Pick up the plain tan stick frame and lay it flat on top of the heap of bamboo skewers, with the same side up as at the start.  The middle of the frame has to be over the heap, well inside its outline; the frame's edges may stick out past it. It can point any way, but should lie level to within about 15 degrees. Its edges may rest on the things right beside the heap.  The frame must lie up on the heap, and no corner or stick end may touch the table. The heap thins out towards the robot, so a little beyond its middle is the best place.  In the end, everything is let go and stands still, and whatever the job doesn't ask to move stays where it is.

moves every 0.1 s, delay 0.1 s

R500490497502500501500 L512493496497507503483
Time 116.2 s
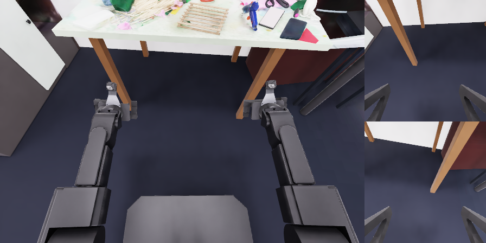C561 R579631345510556582599486498099e583605228 L441632345492555583599512502099e435606228

R502479494505501501500 L524485493494514507483
R502471492506502501500 L527474494496517509491
R503470492506502501500 L524473493497516509500
R502468493508502502500 L526474493497516509500
R502470492507502502500 L528474494496517508500
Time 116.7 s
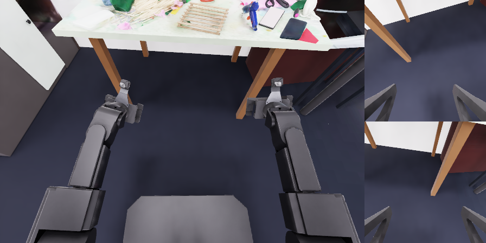C561 R579622342509551585599488496099e583606224 L453628340504566575594522476081e430604229

R502471491506502502500 L528472495496517508500
R502470492507502502500 L526469498498517508500
R502469492507502502500 L528470497498517508500
R501470491507502502500 L527473495496516508500
R501470491507502502500 L529473495496517507500
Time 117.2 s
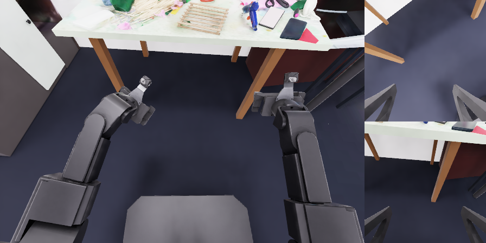C561 R580610338510543590599492493099e583606219 L467621334515578561578529445081e425601237

R501471491507502502500 L527473496497517508500
R502470491507502502500 L526474495497517508500
R502470491506502502500 L527475495497517507500
R502470490507502502500 L527475495496516507500
R502470491507502502500 L528476494496516508500
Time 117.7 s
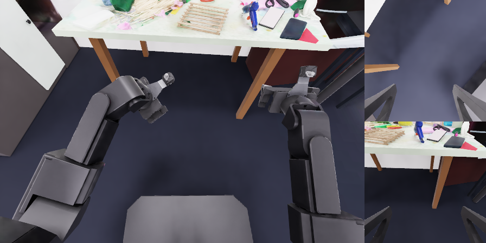C561 R580597334510535593599497490099e582606216 L481612329520587545553529420081e424596251

R502472490506502502500 L531476495496517507500e486468548
R502470491507502502500 L536478493495517506500e472445564
R502470490507502502500 L519481497497518513500
R502471490506502502500 L517482495496517512500
R502471490506502502500 L525484493495517510500
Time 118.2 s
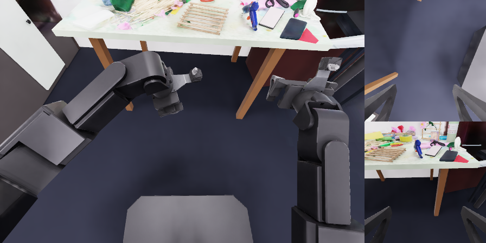C561 R580584330511527596599501488099e581606215 L496601324520594527523523405081e418576277

R502470490507502502500 L524485494495517510500
R502469490507502502500 L523485496495515510500e520442544
R502470490507502502500 L528484495495516509500e529443541
R502471492507502502500 L528483496496516509500
R502475493506502502500 L524487497496513507500
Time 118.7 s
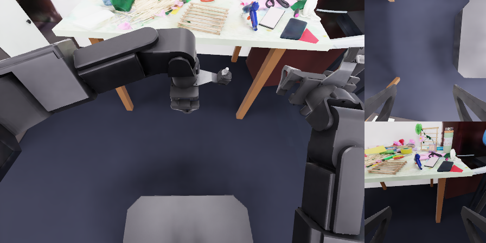C561 R581572326513519597599505486099e580606215 L508593319511599511491512401081e425548299

R501478494505501501500 L520491498497509505500
R501483497504501501500 L511496500499504504500e516471512
R502484498504501501500 L509493502499504503500e515469511
R502486497504501501500 L508491502499506504500
R502485497504502501500 L512493501500505503500
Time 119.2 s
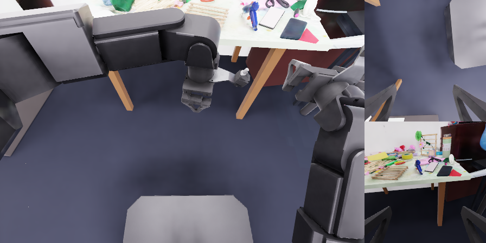C561 R581567324513516598599508486099e579607215 L515590317504600503477504403081e435534306

R502487497503502501500 L512495498499504502500e518475508
R501487498504501501500 L510495499499504501500e517468508
R502487498504501500500 L506491505501504504500
R503488498503501500500 L509494501499504502500
R503488498503501500500 L509497499499504502500e517477504
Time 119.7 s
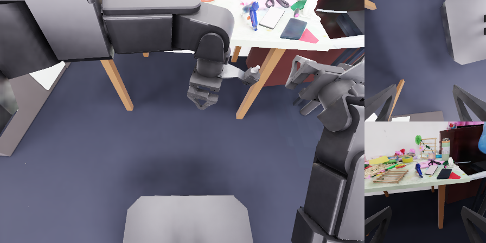C561 R581564323514513598598509485099e578607216 L518587316501600501469501405081e441524309

R502490499 L506498499e512478503
R502492499 L501495506503501502500
R502493499 L503497503
R502493500 L503498501
R502494500 L503498502
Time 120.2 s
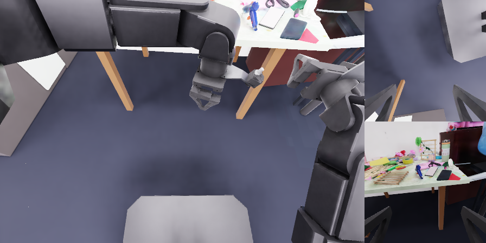C561 R581562323514512598598509485099e578607216 L519587315499600499467499406081e445519310

R502494500 L503499502
R502495499 L503499501
R501496500 L503499500
R501498500 L502499499
hold
hold
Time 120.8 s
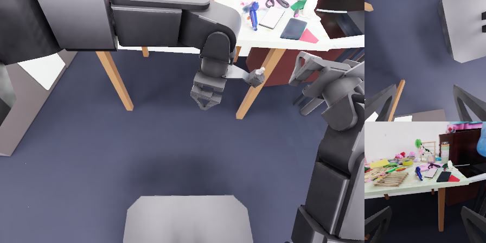C561 R581561323514511598598510485099e578607217 L520587316499600500467499406081e445519310

hold
B505499501
B510499501
B515499500
B519499500
B520498500
B520498500
B520498500
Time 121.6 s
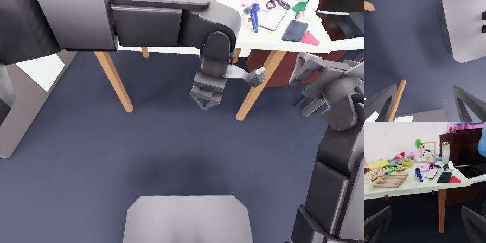C561 R581561323514511598598510485099e578607217 L520587316499600500467499406081e445519310

B520498500
B520498500
B520498500
B520497500
B520497500
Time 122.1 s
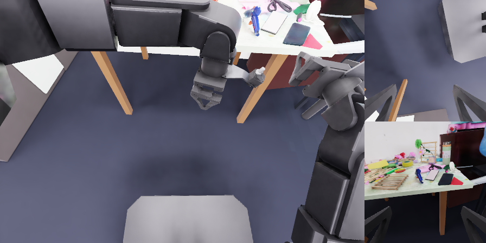C561 R581561323514511598598510485099e578607217 L520587316499600500467499406081e445519310

B520497500
B520498500
B520498500
B520498500
B520498500
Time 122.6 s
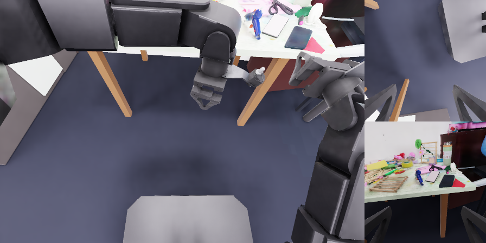C561 R581561323514511598598510485099e579607217 L520587316499600500467499406081e445519310

B520497500
B520497500
B520497500
B520497500
B520498500
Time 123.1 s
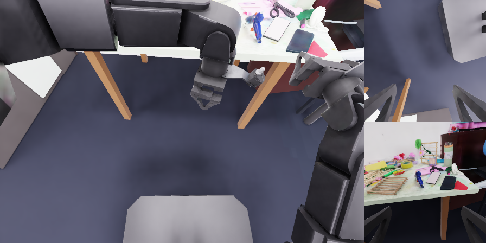C561 R581561323514511598598510485099e578607217 L520587316499600500467499406081e445519310

B520498500
B520498500
B520498500
B521497500
B521497500
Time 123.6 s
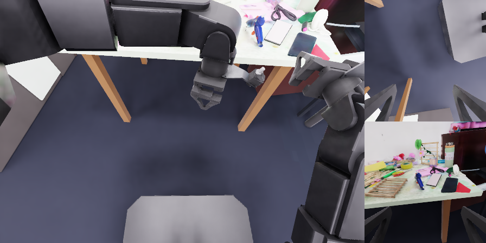C561 R581561323514511598598510485099e579607217 L520587316499600500467499406081e445519310

B521497500
B520497500
B520498500
B520498500
B520498500
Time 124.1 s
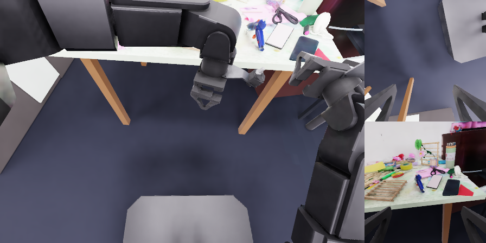C561 R581561323514511598598510485099e578607217 L520587316499600500467499406081e445519310

B520498500
B520497500
B520497500
B520497500
B520498500
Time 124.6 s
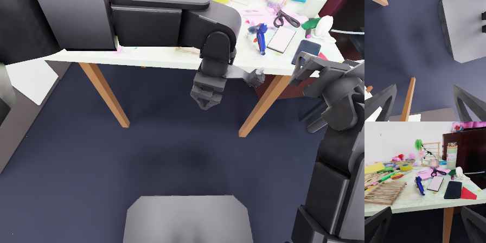C561 R581561323514511598598510485099e578607217 L520587316499600500467499406081e445519310

B520498500
B520498500
B520498500
B520497500
B520497500
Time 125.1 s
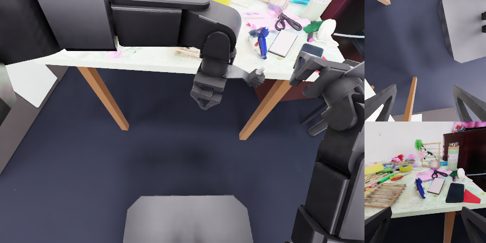C561 R581561323514511598598510485099e578607217 L520587316499600500467499406081e445519310

B520497500
B520497500
B520498500
B520498500
B520498500
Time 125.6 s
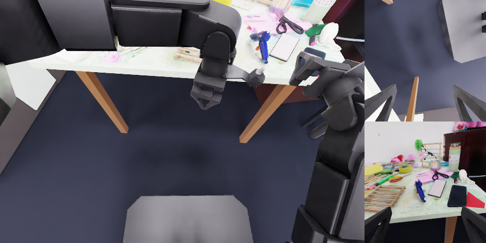C561 R581561323514511598598510485099e578607217 L520587316499600500467499406081e445519310

B521498500
B521497500
B521497500
B520497500
B520497500
